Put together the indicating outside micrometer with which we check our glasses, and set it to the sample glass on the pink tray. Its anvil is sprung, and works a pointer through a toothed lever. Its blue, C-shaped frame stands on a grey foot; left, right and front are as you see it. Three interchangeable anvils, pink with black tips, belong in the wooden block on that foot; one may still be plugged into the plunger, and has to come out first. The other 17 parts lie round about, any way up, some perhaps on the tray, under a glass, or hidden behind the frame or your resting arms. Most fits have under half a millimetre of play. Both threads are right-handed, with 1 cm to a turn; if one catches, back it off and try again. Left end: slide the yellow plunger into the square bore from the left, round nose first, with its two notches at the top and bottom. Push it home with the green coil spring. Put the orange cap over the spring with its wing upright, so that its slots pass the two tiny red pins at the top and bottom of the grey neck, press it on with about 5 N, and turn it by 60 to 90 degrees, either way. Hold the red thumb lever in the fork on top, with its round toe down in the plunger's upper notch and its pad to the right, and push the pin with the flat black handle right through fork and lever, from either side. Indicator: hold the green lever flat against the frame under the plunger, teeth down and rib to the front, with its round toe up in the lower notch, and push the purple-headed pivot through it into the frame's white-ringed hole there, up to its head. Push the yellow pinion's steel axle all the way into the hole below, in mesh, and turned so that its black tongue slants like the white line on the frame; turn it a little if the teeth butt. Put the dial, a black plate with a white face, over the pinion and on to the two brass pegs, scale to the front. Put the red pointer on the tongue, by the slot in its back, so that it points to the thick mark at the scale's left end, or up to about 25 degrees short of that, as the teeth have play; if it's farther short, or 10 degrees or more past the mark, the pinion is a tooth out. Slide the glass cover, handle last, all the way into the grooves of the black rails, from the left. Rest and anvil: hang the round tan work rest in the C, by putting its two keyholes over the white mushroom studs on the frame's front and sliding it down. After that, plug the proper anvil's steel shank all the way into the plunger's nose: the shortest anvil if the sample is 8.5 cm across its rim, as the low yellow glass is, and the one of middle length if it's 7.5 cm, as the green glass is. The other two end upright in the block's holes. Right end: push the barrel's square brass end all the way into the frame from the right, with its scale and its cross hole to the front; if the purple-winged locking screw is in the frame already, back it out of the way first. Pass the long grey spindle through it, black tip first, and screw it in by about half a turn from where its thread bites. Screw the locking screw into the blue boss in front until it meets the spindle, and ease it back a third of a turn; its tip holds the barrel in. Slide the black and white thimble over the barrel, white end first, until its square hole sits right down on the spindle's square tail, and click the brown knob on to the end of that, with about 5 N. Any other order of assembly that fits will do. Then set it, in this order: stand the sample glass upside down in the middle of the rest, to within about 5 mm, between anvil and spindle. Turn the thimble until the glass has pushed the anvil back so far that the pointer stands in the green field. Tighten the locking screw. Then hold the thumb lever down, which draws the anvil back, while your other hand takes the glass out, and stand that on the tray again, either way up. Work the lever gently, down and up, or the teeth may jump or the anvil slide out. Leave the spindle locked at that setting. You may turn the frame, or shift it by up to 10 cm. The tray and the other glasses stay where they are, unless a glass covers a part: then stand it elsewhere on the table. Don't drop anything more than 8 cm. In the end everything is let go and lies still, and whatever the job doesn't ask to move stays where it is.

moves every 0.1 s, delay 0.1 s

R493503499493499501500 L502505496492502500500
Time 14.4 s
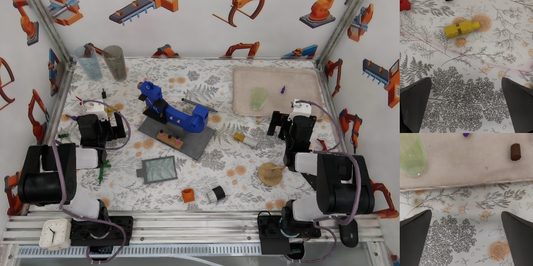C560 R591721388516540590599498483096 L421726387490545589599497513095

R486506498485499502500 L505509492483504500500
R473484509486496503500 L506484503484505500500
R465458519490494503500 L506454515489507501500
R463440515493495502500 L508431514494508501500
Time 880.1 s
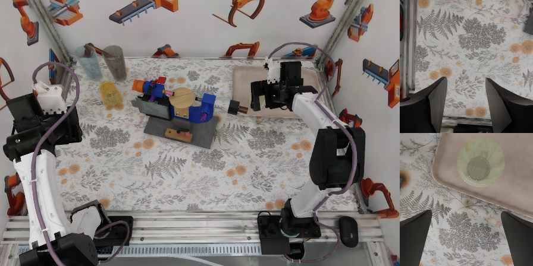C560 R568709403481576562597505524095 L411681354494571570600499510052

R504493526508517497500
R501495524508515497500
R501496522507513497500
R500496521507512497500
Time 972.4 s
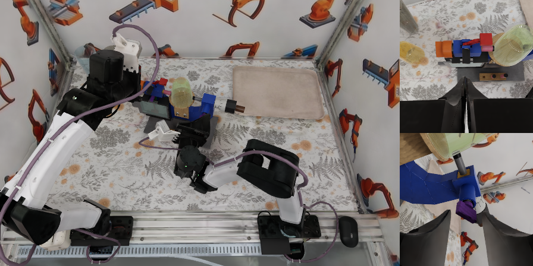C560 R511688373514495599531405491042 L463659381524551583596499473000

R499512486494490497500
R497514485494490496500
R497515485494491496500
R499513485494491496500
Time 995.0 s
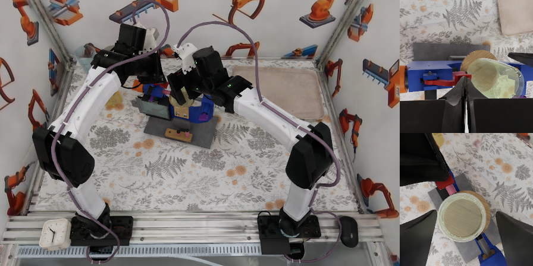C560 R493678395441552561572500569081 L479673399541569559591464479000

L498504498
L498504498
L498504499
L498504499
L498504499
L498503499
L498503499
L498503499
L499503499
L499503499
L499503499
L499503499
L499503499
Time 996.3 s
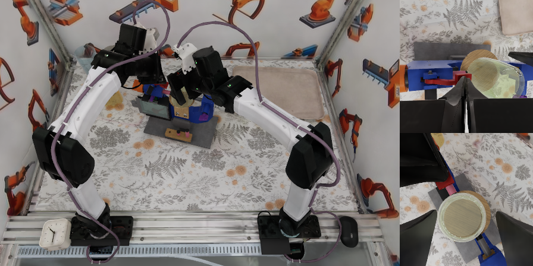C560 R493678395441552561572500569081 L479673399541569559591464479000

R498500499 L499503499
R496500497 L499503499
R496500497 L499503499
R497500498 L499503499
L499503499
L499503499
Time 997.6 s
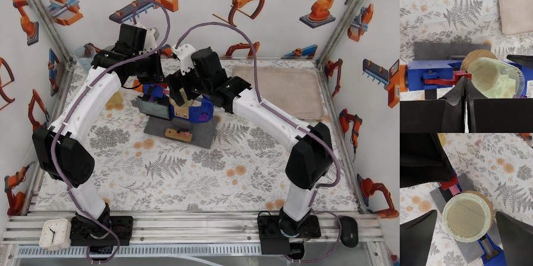C560 R492678394441552561572500569081 L479673399541569559591464479000

L499503499
L499503499
R500500500500500501460 L499503499
R500500500500500501460 L499503499
R500500500500500500460 L499503499
R501500500500500500460 L499503499
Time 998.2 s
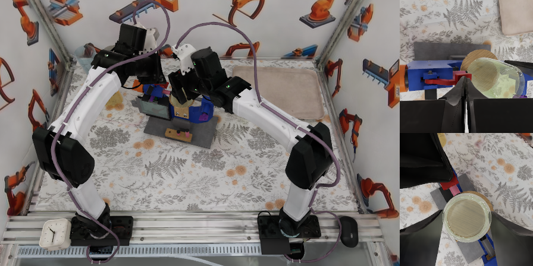C560 R491677394440552561572501569061 L479673399541569559591464479000

R501500500500499500460 L499503499
R501500500500500500460 L499503499
L499503499
L499503499
L499503499
L499503499
L499503499
L499503499
L499503499
L499503499
L499503499
L499503499
L499503499
L499503499
L499503499
L499503499
R500500499499500499490 L499503499
R500498499 L499503499
R500496499 L499503499
R500493499 L499503499
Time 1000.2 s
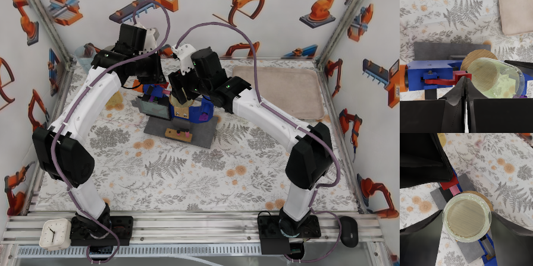C560 R491678394440552561572501569061 L479673399541569559591464479000

R500490499 L499503499
R500488499 L499503499
R500487500 L499503499
R501487499499499498490 L499503499
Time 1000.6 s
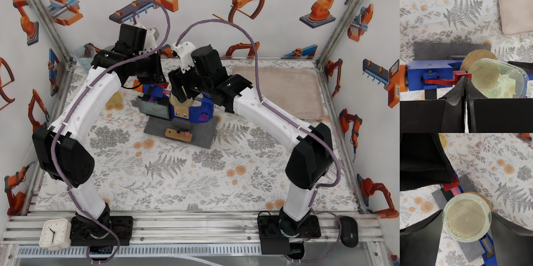C560 R491674394440552561572502569061 L479673399541569559591464479000

R503488498498499497490 L499503499
R504477499499499498490 L499503499
R505466501501499499490 L499503499
R503473501 L499503499
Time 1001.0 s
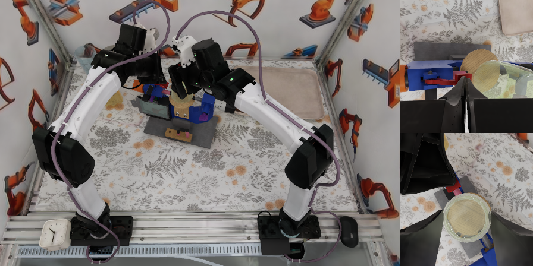C560 R492668393440552561572502569061 L479673399541569559591464479000

R503486500 L499503499
R503502500499500497490 L499503499
R503505500498500497490 L499503499
R502503502 L499503499
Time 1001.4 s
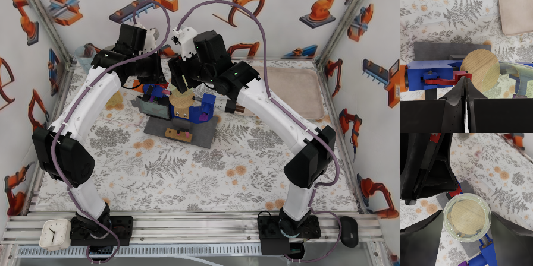C560 R492662393440551562572502569061 L479673399541569559591464479000

R501501502 L499503499
R500500503 L499503499
R500498503 L499503499
R501497502 L499503499
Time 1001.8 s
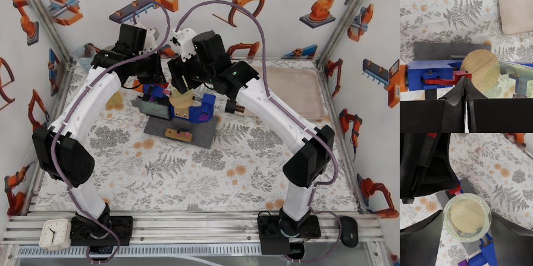C560 R492664393440552561572501569061 L479673399541569559591464479000

R501498501 L499503499
L499503499
L499503499
L499503499
L499503499
L499503498498500501500
L499502498
L499501498
L499500498
L499499498
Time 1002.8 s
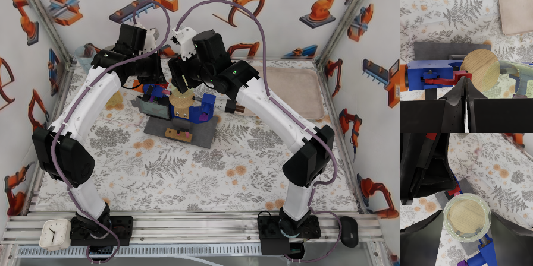C560 R492663393440552561572501570061 L479673399541570559591465479000

L499498499
L500497500
L500496502
L501495503
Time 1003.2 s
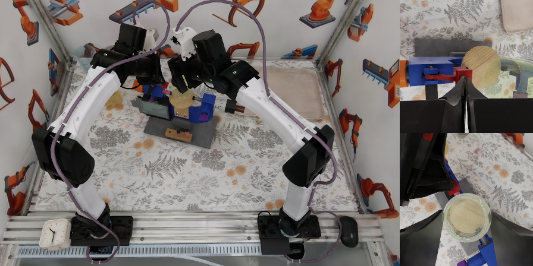C560 R492663393440552561572501570061 L478673398540571557591465480000

L502494504
L503493506
L504492508502500498500
L506487513505500497500
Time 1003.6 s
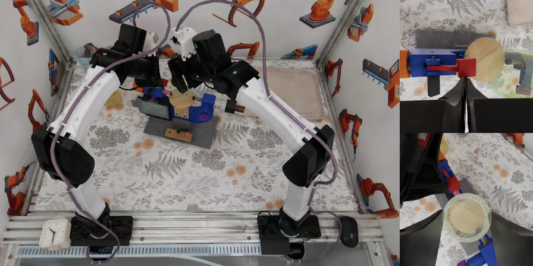C560 R492663393440552561572501570061 L475677393534579551594470483000

L513478521510501492500
L516471526513501490500
L518467528514501489500
L518466528514501489500
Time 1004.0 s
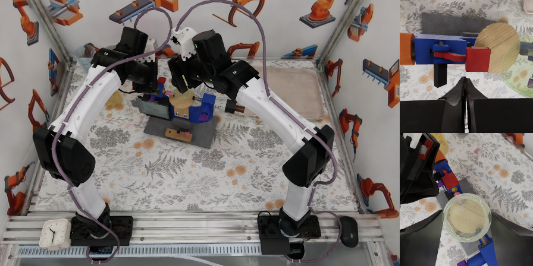C560 R492663393440552561572501570061 L474679391532582547595472484000

L519464529515501488500
L519464529515501488500
L519465530515501488500
L519464530515501488500
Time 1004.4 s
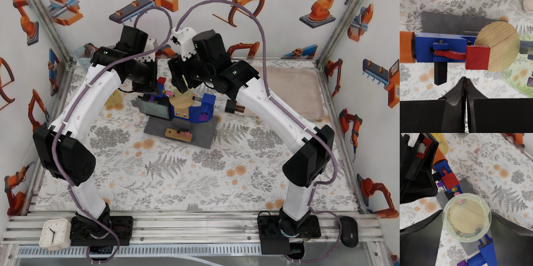C560 R492663393440552561572501570061 L474678391532582547595472485000

L519465530515501488500
L519465529515501488500
L518465529515501489500
L519465530515501489500
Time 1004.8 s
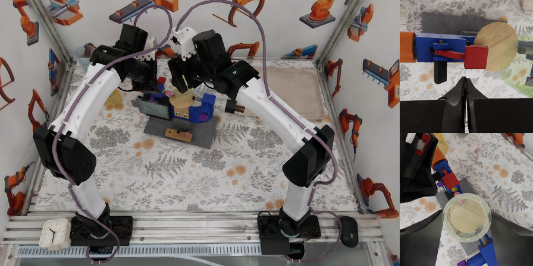C560 R492663393440552561572501570061 L474677391532582547595472485000

L518464528515501489500
L518464526514501489500
L519456528515501488500
L520449532516501487500
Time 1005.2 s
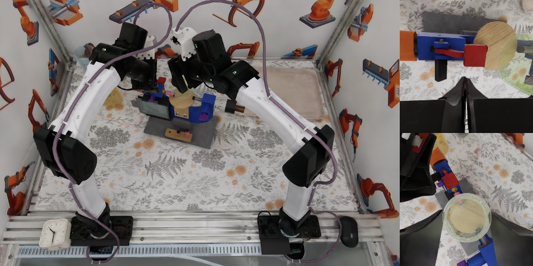C560 R492663393440552561572501570061 L473675391532583547595473485000

L520453532517501487500
L519462528515501488500
L518470524513501489500
L518470525514501489500
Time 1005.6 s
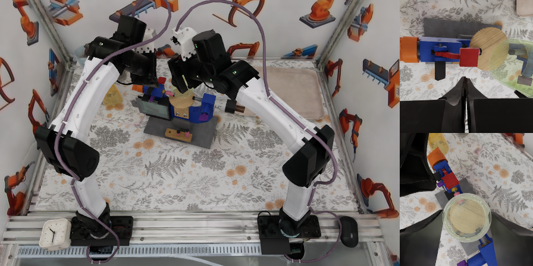C560 R492663393440552561572501570061 L474671392532582548595472484000

L519469527515501488500
L519468528515501488500
L518470528515501489500
L517474525513501489500
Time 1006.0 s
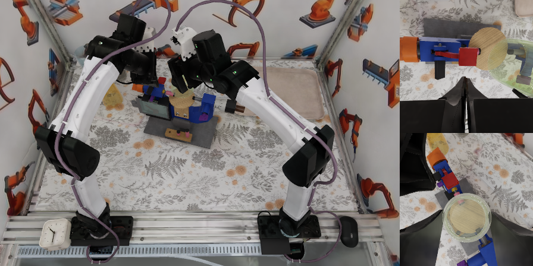C560 R492663393440552561572501570061 L474669393533580550594471483000

L515480522511500491500
L512484520510500493500
L509487519509499494500
L506489515508499496500
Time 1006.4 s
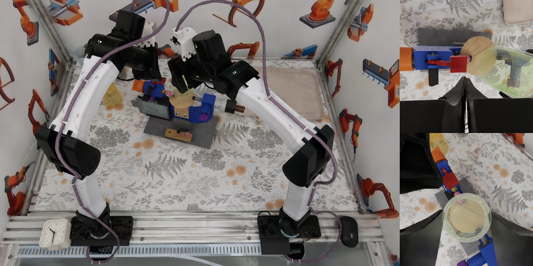C560 R492663393440552561572501570061 L477666395538576553592467481000

L504491512506499497500
L502494508504500499500
L501497505
L500499503
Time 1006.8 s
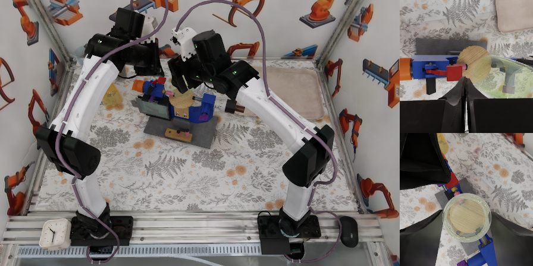C560 R492663393440552561572501570061 L478663398540572557591465480000

L499500501
hold
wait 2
R510501504499497498490 L487499495502500502500
R520503507498494496490 L475497492504500503500
